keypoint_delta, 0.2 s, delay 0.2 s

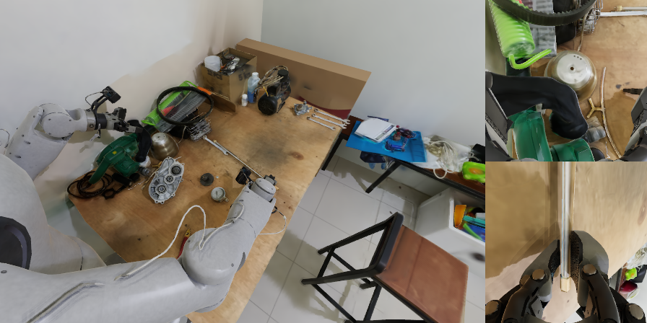R 114 751 459, 24 72 65, 50 -67 55, 9. L -444 548 623, 57 56 59, 73 -1 -69, 121. Camera 770, 0 79 61, 100 0 0

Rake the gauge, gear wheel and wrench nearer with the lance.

R517500498495494507484507498
